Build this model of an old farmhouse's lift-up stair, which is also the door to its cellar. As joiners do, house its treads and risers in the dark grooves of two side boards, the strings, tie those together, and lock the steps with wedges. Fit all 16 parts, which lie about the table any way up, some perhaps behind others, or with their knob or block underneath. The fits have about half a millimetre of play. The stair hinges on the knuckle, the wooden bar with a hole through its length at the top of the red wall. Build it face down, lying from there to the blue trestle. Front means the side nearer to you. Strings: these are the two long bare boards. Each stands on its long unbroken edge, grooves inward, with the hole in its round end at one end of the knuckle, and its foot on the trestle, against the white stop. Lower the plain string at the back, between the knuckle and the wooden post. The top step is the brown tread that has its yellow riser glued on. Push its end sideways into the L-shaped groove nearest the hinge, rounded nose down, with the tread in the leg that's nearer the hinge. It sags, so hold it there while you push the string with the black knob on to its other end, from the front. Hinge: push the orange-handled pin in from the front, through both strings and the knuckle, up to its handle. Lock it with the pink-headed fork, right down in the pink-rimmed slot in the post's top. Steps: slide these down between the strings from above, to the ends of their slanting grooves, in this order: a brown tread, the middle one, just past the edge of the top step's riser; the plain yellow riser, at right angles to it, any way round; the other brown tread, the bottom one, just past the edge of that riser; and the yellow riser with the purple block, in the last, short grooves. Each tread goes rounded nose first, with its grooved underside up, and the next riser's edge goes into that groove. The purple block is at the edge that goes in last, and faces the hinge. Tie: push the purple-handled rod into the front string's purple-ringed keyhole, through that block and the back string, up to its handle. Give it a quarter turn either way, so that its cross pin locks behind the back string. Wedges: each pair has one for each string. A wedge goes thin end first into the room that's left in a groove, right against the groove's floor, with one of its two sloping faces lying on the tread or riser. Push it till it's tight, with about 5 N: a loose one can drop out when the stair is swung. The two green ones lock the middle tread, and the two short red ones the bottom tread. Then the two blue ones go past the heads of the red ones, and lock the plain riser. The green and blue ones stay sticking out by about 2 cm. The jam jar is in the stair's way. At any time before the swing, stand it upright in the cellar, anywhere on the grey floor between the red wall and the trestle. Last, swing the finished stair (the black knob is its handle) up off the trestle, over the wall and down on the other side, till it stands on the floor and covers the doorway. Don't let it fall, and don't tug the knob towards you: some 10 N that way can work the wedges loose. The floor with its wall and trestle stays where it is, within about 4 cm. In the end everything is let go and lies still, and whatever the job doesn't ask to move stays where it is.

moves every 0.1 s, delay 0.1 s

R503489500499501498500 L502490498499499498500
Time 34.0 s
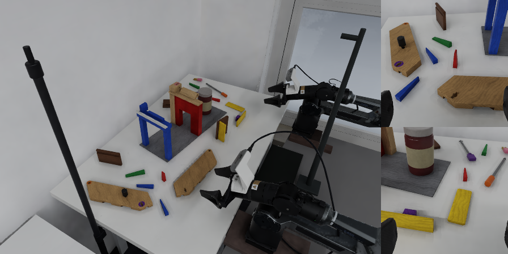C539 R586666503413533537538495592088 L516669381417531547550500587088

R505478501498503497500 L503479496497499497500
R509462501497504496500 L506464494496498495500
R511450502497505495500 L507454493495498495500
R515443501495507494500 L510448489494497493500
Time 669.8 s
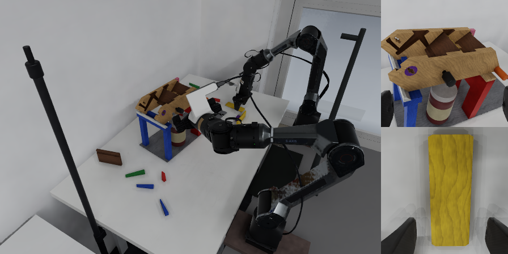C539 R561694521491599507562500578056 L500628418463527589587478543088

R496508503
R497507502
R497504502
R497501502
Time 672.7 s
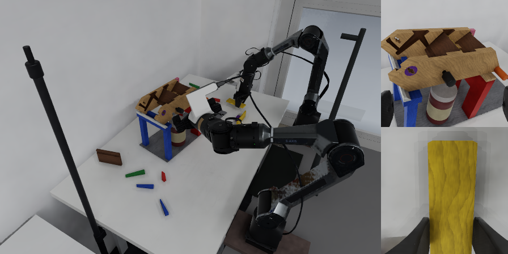C539 R561691521490599508562500578033 L500628418463527589587478543088

R498494500
R498494500
R498493500
R498494500
R498495500
R499495500
R499495500
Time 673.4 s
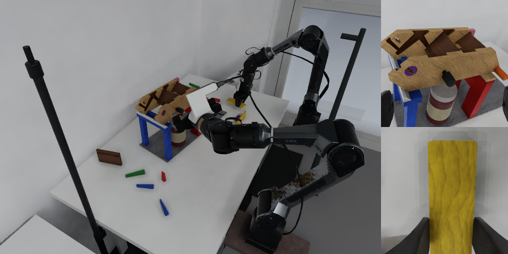C539 R561690521490599508562500578033 L500628418463527589587478543088

R498496500
R498496500
R499496500
R498496500
R498496500
R498496500
R499496500
R499496500
R499497500
R499497500
R499497500
R499497500
R499497501
R494495503502496502490 L502495508498504500460
R489493506505492504490 L505489516496507501460
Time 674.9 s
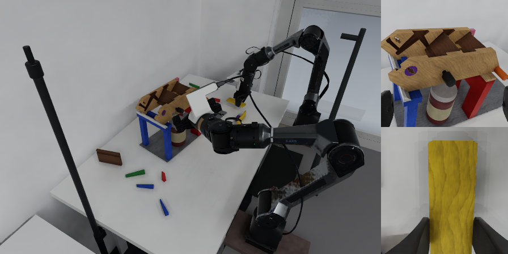C539 R560690521490599508561500579033 L501628419463528589588478543074

R483490508508488505490 L508481526493511502460
R478488509511485507490 L510477532492513503475
R480489508509487506490 L507482525493510503487
R480489506509487507490 L507482525494509504500
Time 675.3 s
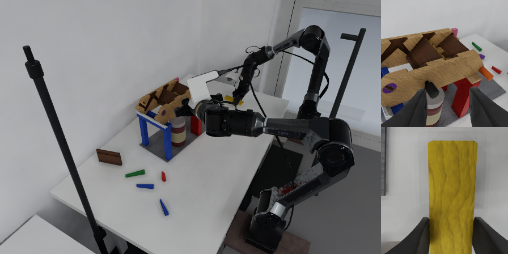C539 R557688523485598513553497585033 L503623426474533591593482533032

R480488506509487507490 L508480528493509505500
R478487506510486507490 L509475531493510506500
R477485506510486508490 L509473532494508507500
R476484506511486508490 L509472532495507507500
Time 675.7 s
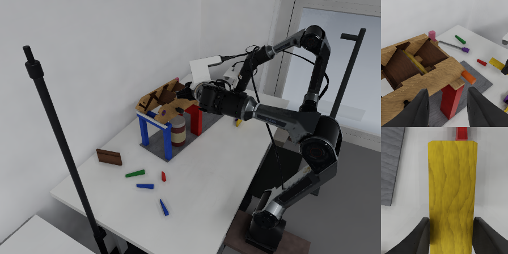C539 R554686525479596518542492590033 L507618436486540591597488520030

R475483505511485508490 L508471532495505508500
R472480505512483509490 L508471533497503509500
R469477504514481510490 L507472535499502510500
R474480503511486509490 L502477524501499508500
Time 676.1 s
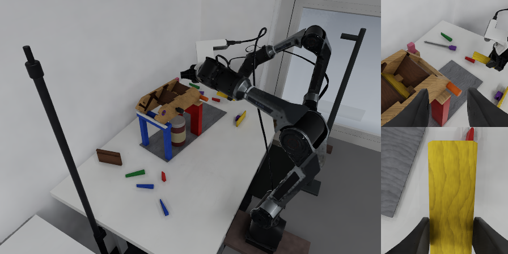C539 R549683526472593523529486595033 L512612447495546589599494509030

R472478502512485510490 L494484520503497507500
R470476502513484510490 L489489518504495506500
R466471500515481512490 L487490518505494506500
R464468499516479512490 L486488515506493506500
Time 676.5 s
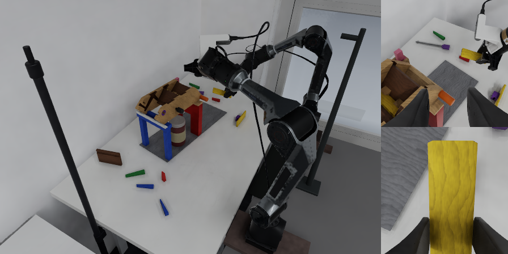C539 R542679527462588528513475596033 L514614455498550587600495505030

R463466497517479513490 L486483509507493506500
R463465496517479513490 L487479503507494507500
R463463494517479513490 L488477500507494507500
R463461492517479514490 L489476499507494507500
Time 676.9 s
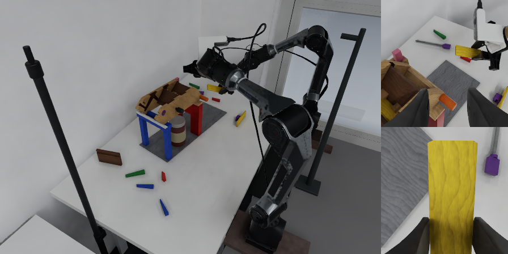C539 R535673527450581531495462592033 L514615458498550586600494506030

R464459490517479514490 L489477499507494507500
R465458488517479514490 L489477499507494507500
R465457486517479515490 L489477499507494507500
R465455485517480515490 L489477499507494507500
